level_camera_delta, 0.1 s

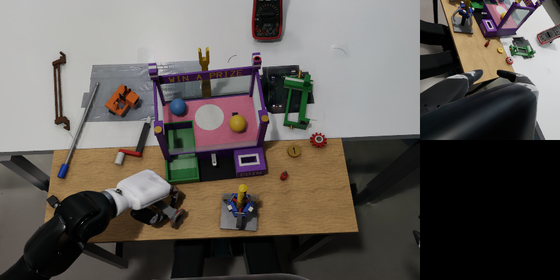R 329 660 129, -62 58 52, 33 -42 85, 21, tips -6 89 168, -6 136 176, -16 97 119, -34 98 119, -51 98 109. L -113 843 197, 29 93 -22, 59 0 80, 17, tips -13 97 169, -14 141 176, 1 103 122, 22 107 121, 38 110 118. Camera 872, -3 92 40, 100 3 0

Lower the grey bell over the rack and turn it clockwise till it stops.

R500500500500500500506t500501500i500499500r500500500 L489476505517490503483t500500500i500500500m500500500
